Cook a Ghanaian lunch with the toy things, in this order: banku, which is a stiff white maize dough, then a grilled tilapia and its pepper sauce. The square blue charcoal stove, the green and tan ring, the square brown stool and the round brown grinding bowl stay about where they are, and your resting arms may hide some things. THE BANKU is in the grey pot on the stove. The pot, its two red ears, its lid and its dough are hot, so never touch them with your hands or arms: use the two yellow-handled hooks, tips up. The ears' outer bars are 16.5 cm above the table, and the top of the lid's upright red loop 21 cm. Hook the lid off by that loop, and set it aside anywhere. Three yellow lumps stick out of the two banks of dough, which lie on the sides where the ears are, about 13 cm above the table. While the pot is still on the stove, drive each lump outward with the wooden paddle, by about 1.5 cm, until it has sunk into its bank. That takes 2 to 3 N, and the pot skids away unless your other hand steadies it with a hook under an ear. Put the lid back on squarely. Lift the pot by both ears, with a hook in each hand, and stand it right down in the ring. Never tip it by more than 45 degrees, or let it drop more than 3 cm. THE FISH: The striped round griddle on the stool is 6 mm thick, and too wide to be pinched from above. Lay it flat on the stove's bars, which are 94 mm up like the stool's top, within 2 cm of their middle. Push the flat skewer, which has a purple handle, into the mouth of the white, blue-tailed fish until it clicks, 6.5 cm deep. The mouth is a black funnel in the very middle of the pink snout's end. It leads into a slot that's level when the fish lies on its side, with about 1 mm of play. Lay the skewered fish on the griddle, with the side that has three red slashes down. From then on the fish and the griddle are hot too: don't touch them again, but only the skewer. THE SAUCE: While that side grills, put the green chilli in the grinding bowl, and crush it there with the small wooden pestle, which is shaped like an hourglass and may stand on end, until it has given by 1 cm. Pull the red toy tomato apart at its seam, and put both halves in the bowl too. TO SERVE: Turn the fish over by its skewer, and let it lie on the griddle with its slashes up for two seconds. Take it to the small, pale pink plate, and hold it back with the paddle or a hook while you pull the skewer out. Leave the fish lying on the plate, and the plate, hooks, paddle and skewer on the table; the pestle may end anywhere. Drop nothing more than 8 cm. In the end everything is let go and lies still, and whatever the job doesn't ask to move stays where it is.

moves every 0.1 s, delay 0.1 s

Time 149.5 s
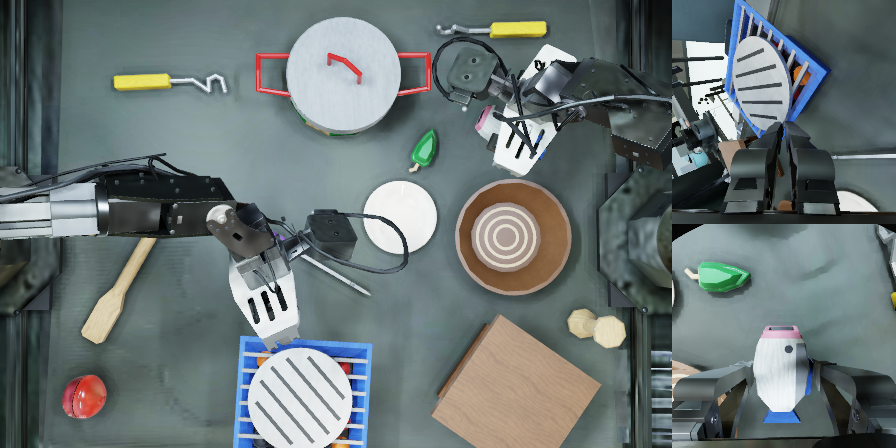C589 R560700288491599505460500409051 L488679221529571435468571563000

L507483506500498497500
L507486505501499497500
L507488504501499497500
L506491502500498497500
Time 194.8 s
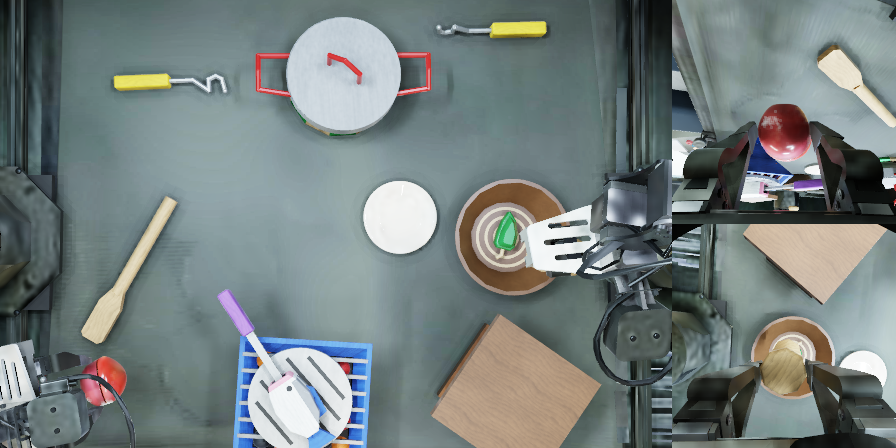C589 R564667245502596473600500509038 L429686206543590508477502597050

R489534516499513499490 L517495517492491515490
R493527511500510499490 L515496514493492511490
R498526506500506499490 L516496516491492511490
R501528502 L516495519488493512490
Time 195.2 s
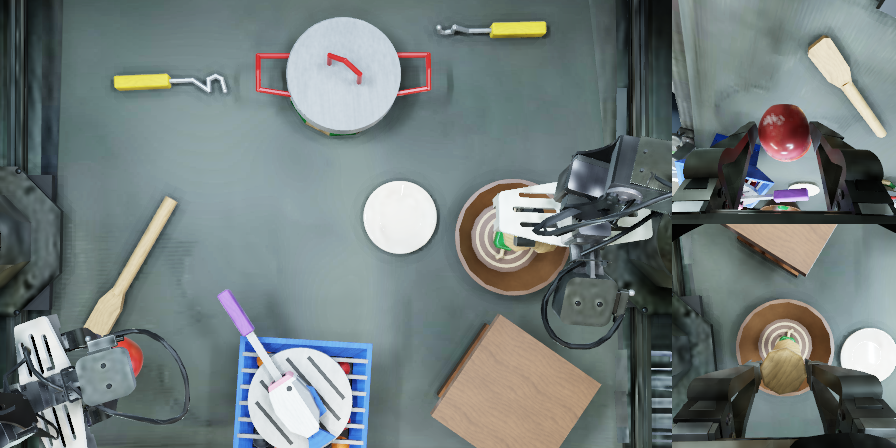C589 R560678250499596473600499495038 L434685212526597503469506595050

R502526500 L518496527484490513490
R503522500 L517497531482490512490
R503518500 L512501531480489511490
R503517500 L509504531479489509490
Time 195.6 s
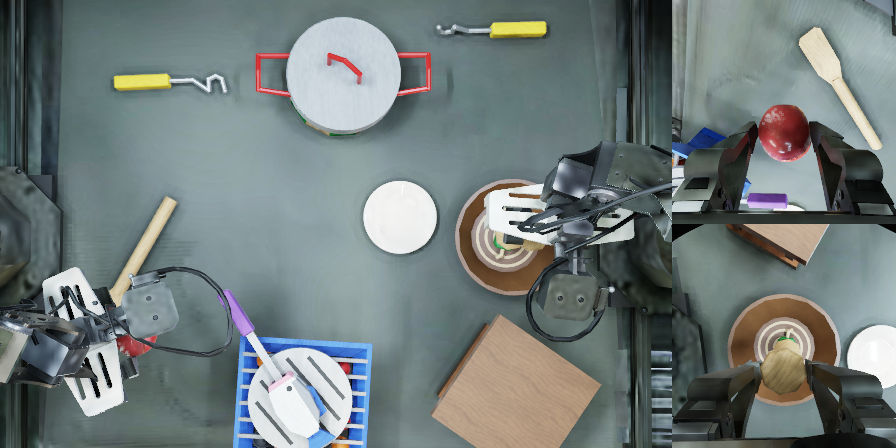C589 R560685250499596473600499493038 L439684223512598484459520589050

R504517500 L508506529478489506490
R504518500 L508507527477488505490
R504513500 L508505523477488502490
R504512500 L509505522476489500490
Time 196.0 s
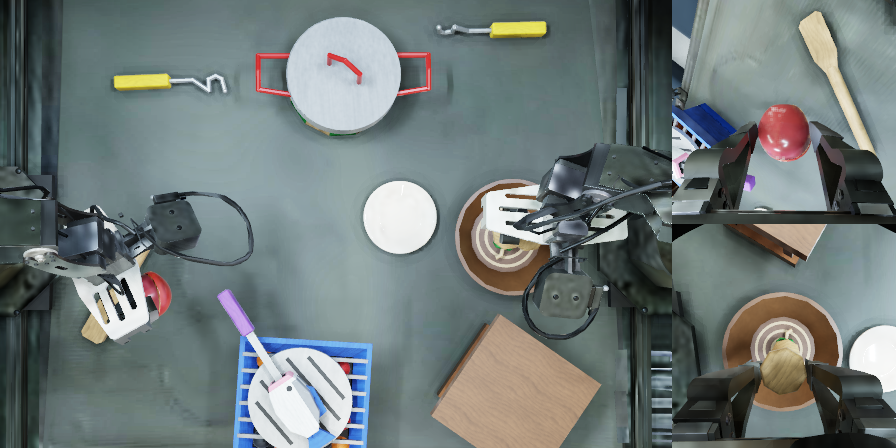C589 R559688250498596473600500493038 L443684233513592463450538578050

R504509500500499499490 L510504520476490497490
R503507498 L511504518477490496490
R503507498 L511503516477490494490
R503507499 L512502515477490492490
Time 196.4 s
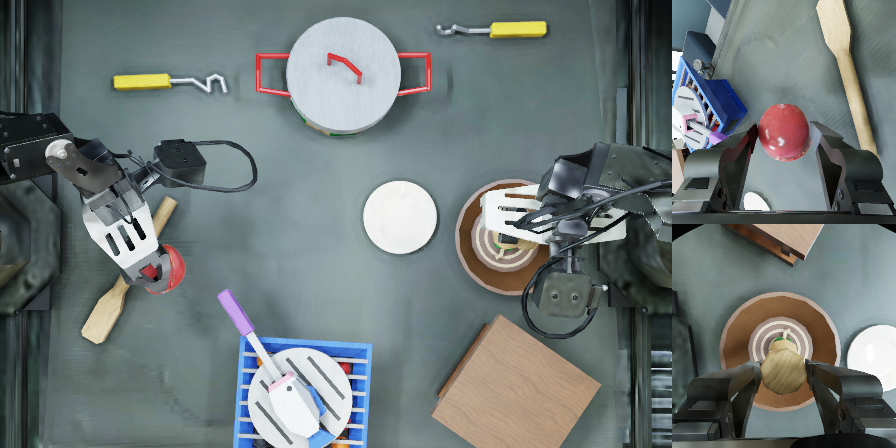C589 R559688250497596473600501493038 L447684241523578442447560560050

R503507499 L512502515478490491490
R504507499 L512502514478490490490
R503507499 L513501514479489488490
R503507499 L513501513480489487490
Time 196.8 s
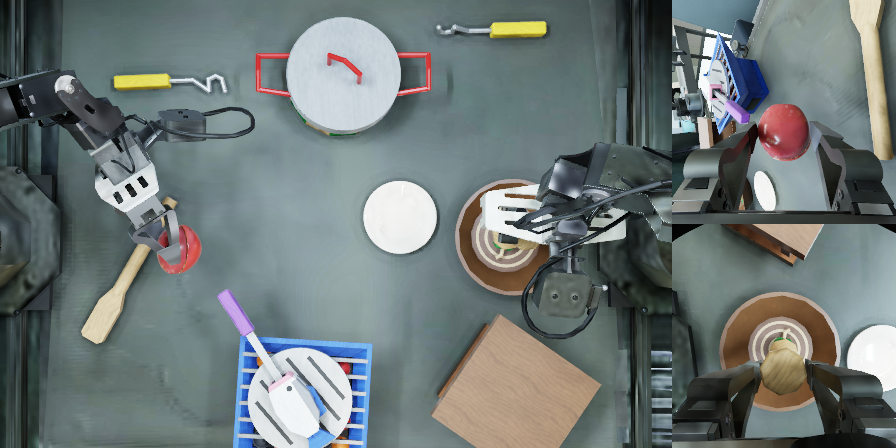C589 R559688250497596473600501493038 L452684247540558429452579538050

R503507499 L514501513482489486490
R504507499 L515500513482489485490
R503507499 L515500513484488484490
R503507499 L515501513486488484490
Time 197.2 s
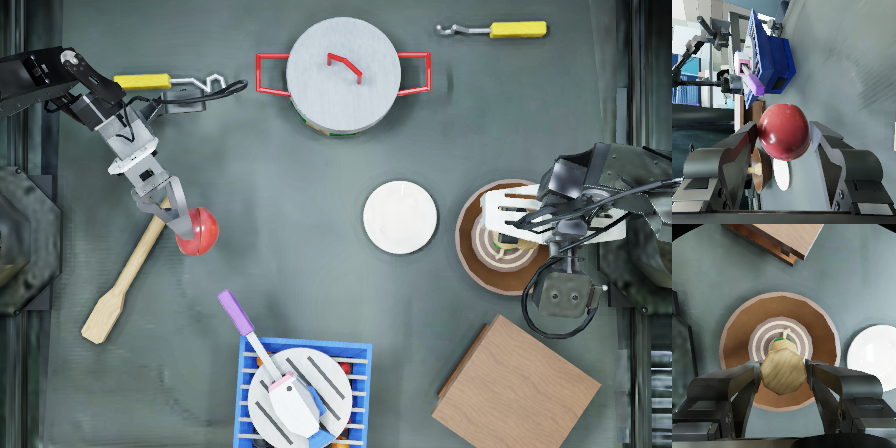C589 R559688250497596473600501493038 L457685252557535426466592517050

R504507499 L514501512488488484490
R503507499 L513500511490488485490
R504507499 L510500509493490488490
R503507499 L508500507495492490490
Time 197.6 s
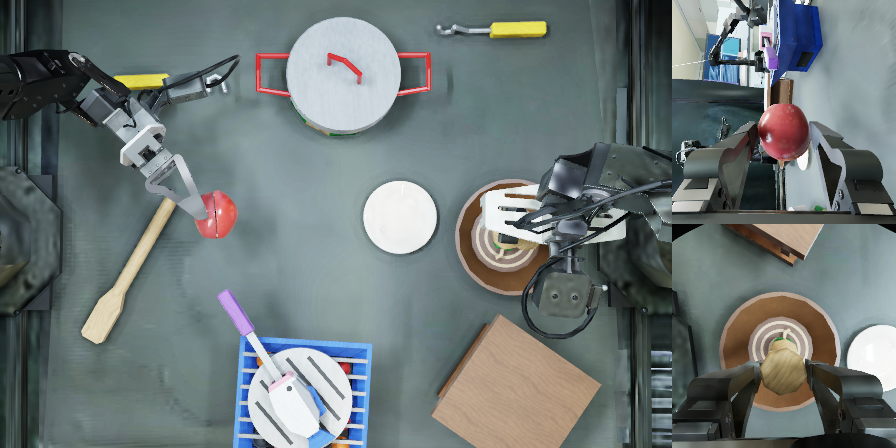C589 R559688250497596473600501493038 L464685257572513432486599504050

R504507499 L506501505495493492490
R504507499 L506501504496493492490
R503507499 L505501503496494492490
R503507499 L504500502496495493490
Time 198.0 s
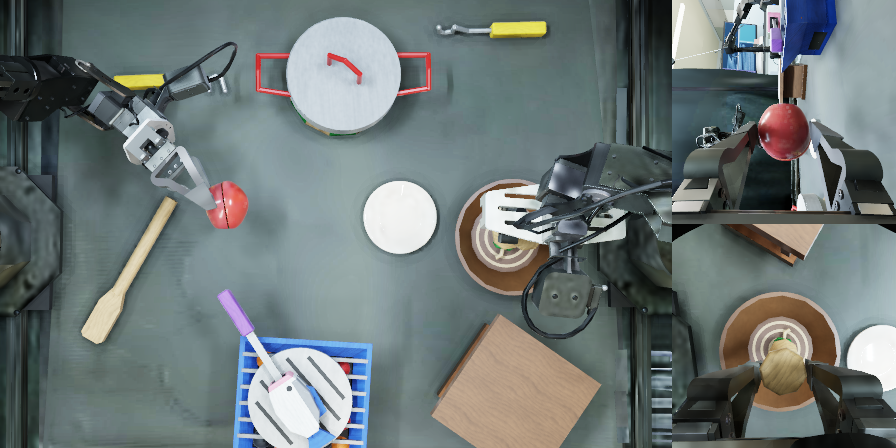C589 R559688250497596473600501493038 L466685259577505436495600502050

R503507499 L502500500497497496490
R504507499 L500500498498498499490
R504507499 L499500499
R503507499 L499499500499499499490
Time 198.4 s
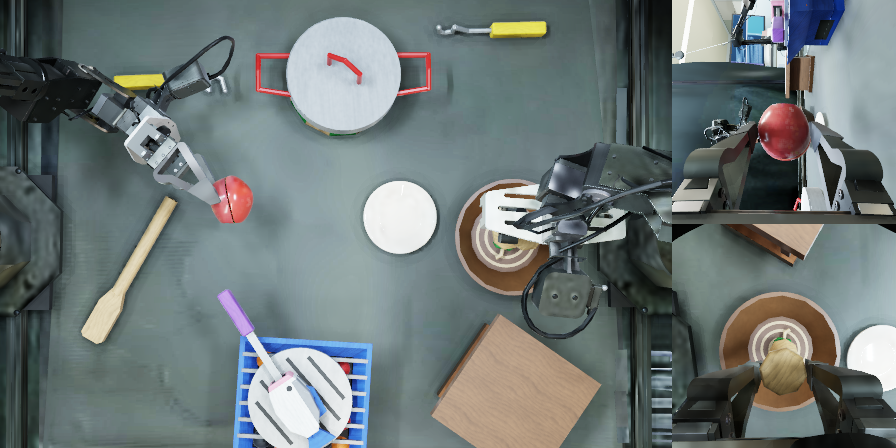C589 R559688250497596473600501493038 L468685261580500439500600500050

R504507499
R504507499 L499499499
R503507499 L499499499
R504507499 L499499499
R504507499 L499499498
R504507499 L499499499
R504507499 L498499499
R504507499 L499499498
R504507499 L499499498
R504507499 L498499499
R504507499 L498500499
R504507499
R504507499 L499499498
R503483500 L499500498
R503459501500500500490 L498500498
R504449513500506501490 L498499498
R505451526501511501490 L499499498
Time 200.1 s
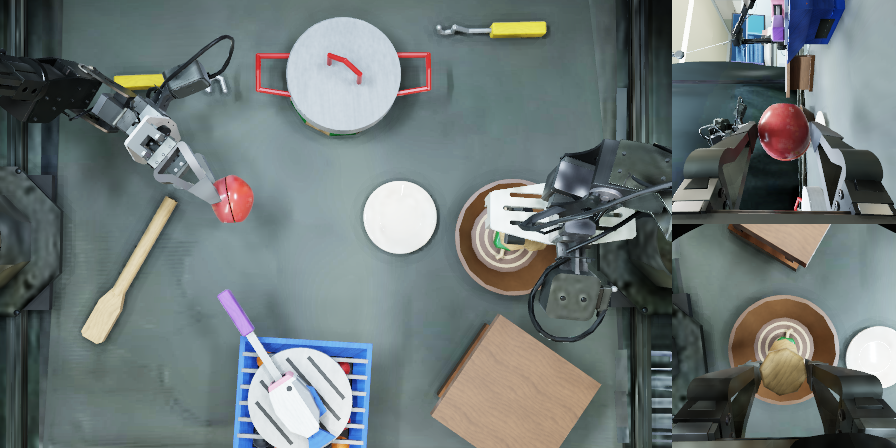C589 R560678251498596472600500493038 L468685261580500440500600500050

R507467537500516500490 L498499498
R507479541500518500490 L499499498
R506488535500515500490 L498499498
R506494535500515500490 L498500498
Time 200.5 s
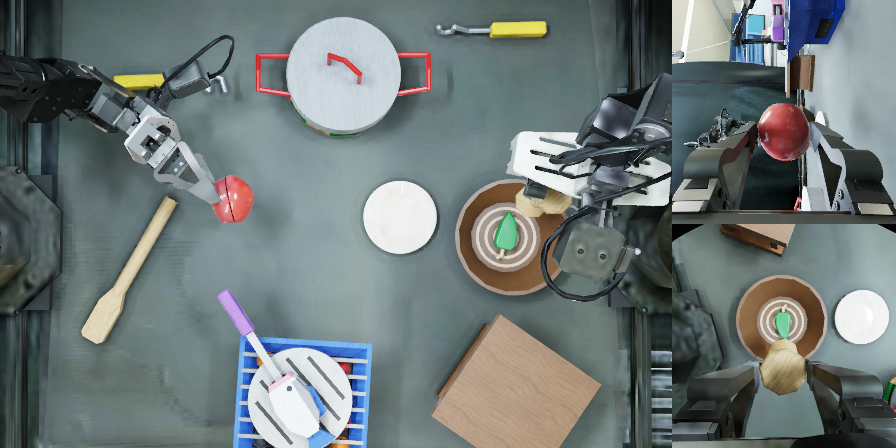C589 R562670264493596473596499473038 L468685261580500440500600500050

R506497537500515501490
R505498534501514501490 L498499498
R506505534501514501490 L498499498
R506512535500514500490 L498499498
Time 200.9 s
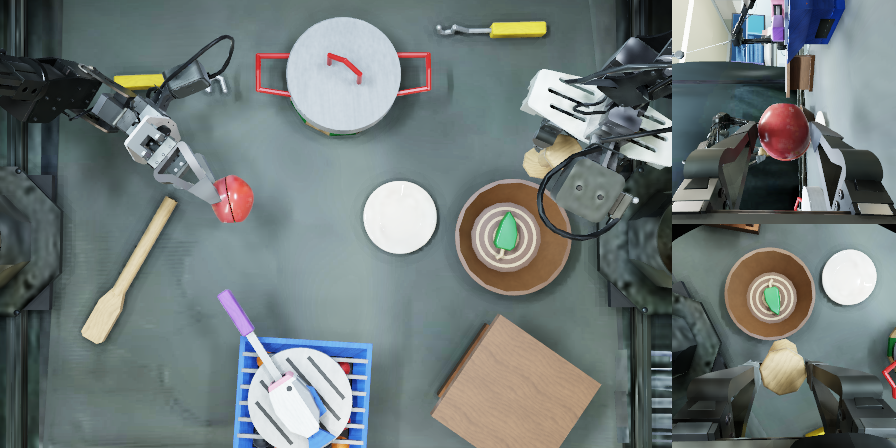C589 R564670275489596474591499459038 L468685261580500440500600500050

R505509525500511500490 L498499498
R505519516500507500490 L498500498
R503529510500505500490
R505532508499505500490 L499500498
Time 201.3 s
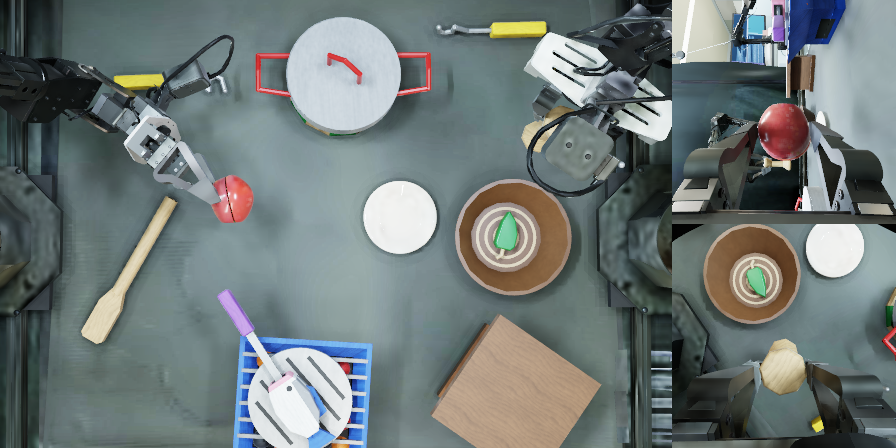C589 R565677284486596476585499447038 L468685261580500439501600500050

R505534504499503500490
R504537502 L499500498
R504536500 L499500498
R504532499 L498501498
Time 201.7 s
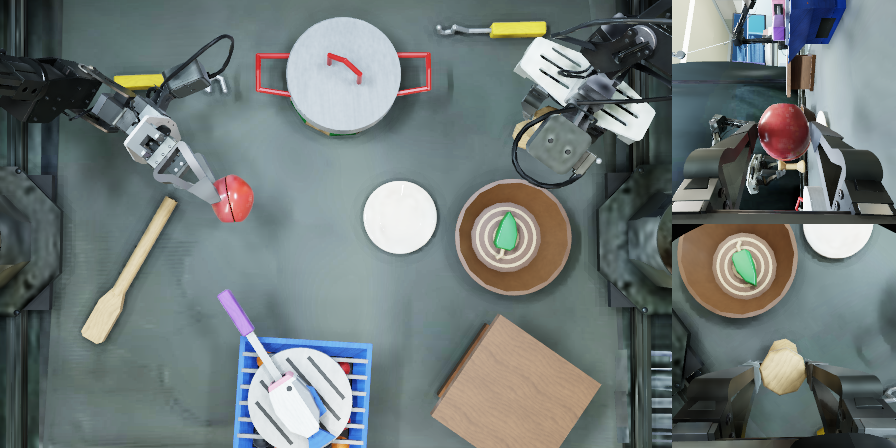C589 R565688285486596477584499445038 L468685261580500440501600500050

R504519498
R503509498 L498500499
R501501499 L498500498
R500498499500500501490 L498500498
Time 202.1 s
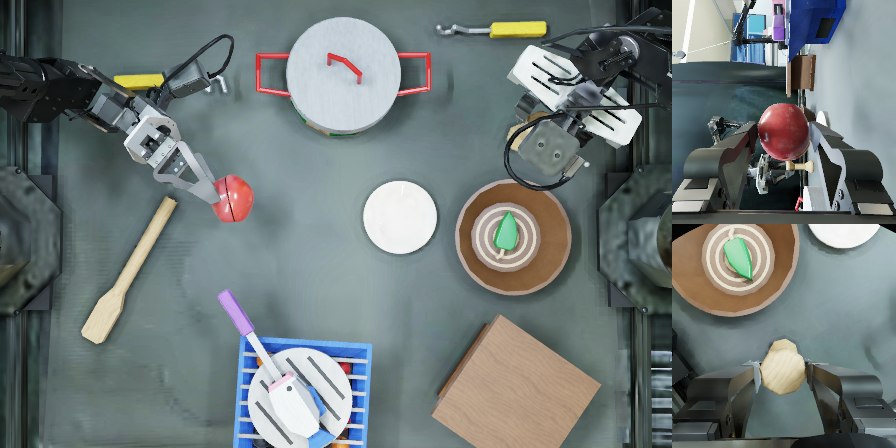C589 R565693285486596477584499445038 L468685261580500440501600500050

R500498499500500501527 L499500498
R501498499500500500527 L498500498
R501499499500499500523 L498500498
R501498500500499501506 L498501498
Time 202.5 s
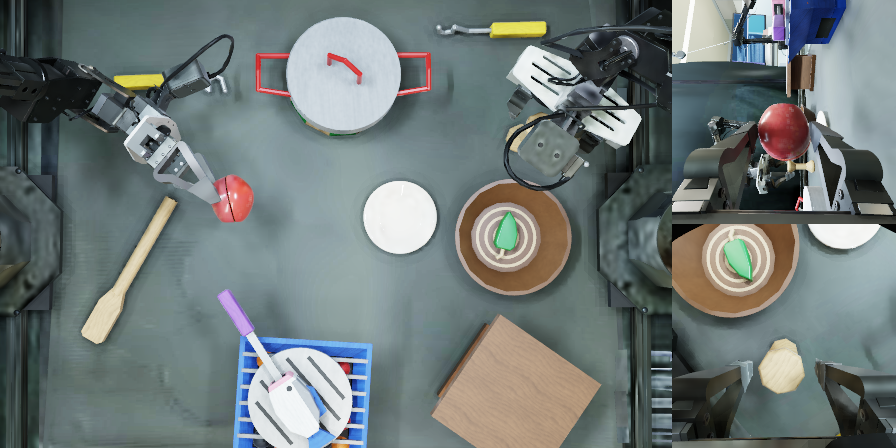C589 R565693285486596476583499445061 L468685261580500440501600500050

R501498500 L498500498
L498501498
L498500498
R493479499500502502500 L499500498
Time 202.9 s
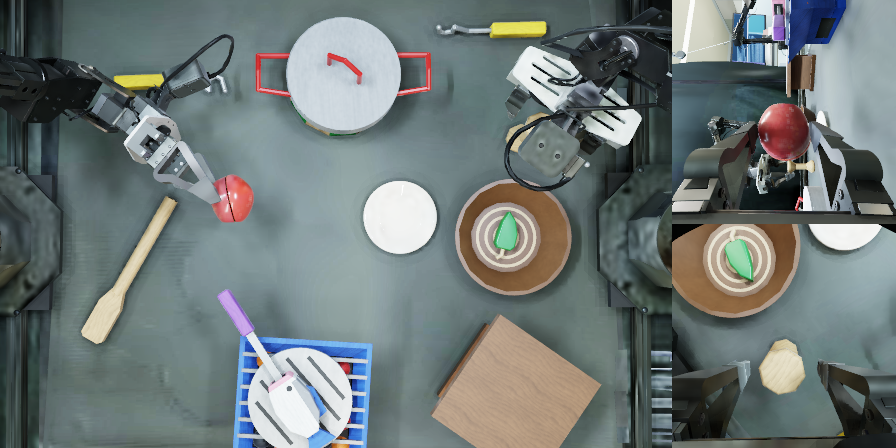C589 R565693285486596476584499446063 L468685261580500440501600500050

R486460497500503503500 L498500498
R472464494499506504500 L499500498
R463477491498508505500 L498501498
R461488490497508505500 L499500498
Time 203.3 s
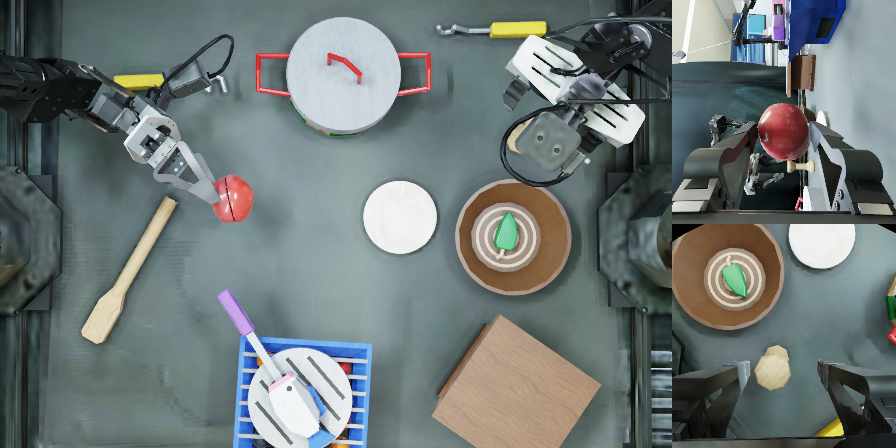C589 R558682283480595476580501440063 L468685261580500440501600500050

R461492491497509506500 L498500498
R459493491497510506500 L498500498
R456494490497511506500 L498500498
R468495492498507505500 L498501498
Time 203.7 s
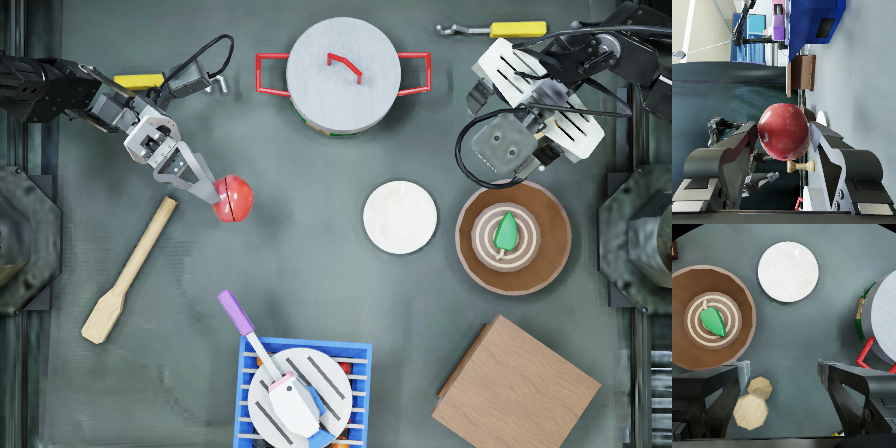C589 R545680280472593475571503430063 L468685261580500440501600500050

R468495492498507505500 L499500498
R463494492497509506500 L498501498
R457494490496510507500 L498501498
R468495492497507505500 L498501498
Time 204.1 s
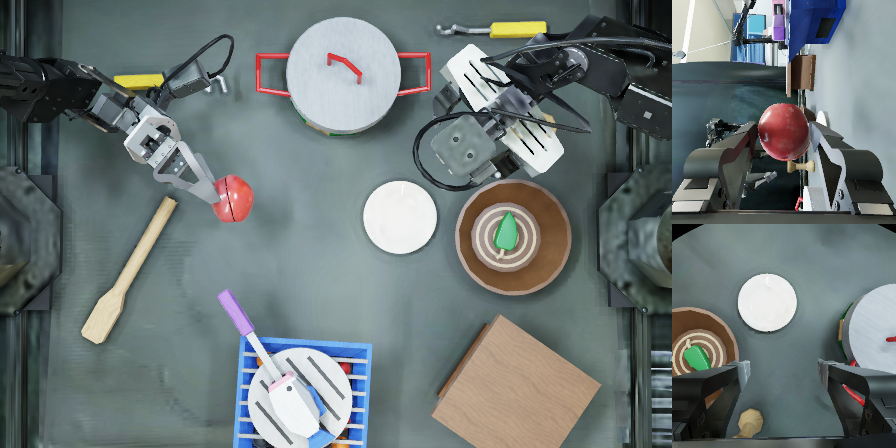C589 R535680278466590475565503424063 L468685261580500440501600500050

R468494492498507505500 L498500498
R463493491497509506500 L498501498
R457492489497510507500 L499500498
R469493492498507505500 L498501498
